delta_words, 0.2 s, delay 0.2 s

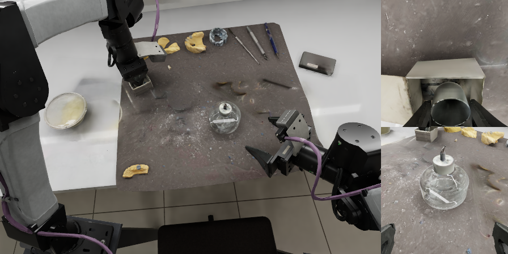R 134 495 200, -71 36 61, 65 0 76, 89. L -193 514 396, -1 100 -2, 47 -1 -88, 33. Camera 556, -6 91 41, 100 7 0

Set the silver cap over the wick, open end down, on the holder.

R tipaway 0 open 1 L right 2 up 35 away 4 tipaway 1 close 3
